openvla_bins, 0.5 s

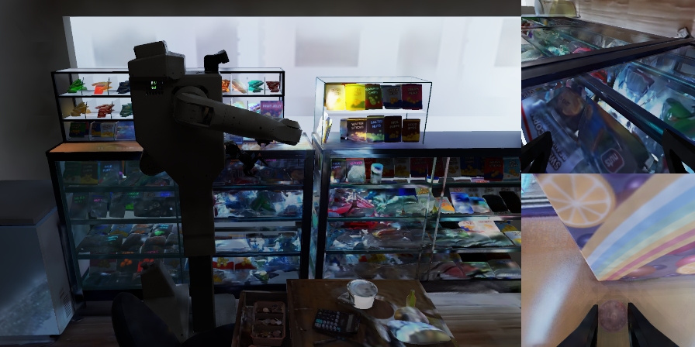R 14 -167 2284, -6 49 87, 100 8 3, 23. L 0 -17 2203, 75 58 33, -65 74 18, 89. Camera 640, 0 -94 -34

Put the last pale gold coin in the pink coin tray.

125 122 118 126 127 130 54 128 128 128 128 128 128 252
